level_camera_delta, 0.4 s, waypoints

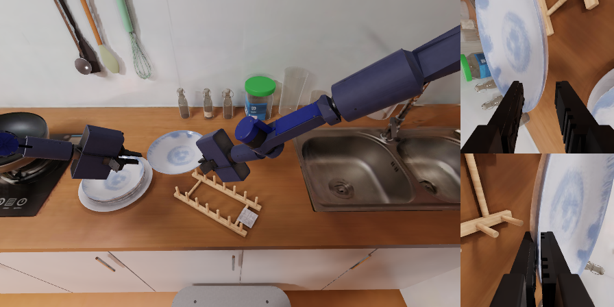R -89 526 451, -63 66 41, -53 -75 39, 3. L -291 499 443, 65 63 42, -53 77 -34, 20. Base. Head 0 47. Camera 672, 0 73 68, 100 0 0

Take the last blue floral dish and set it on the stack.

R500500500500500500497 L528522503498499499501 E500500
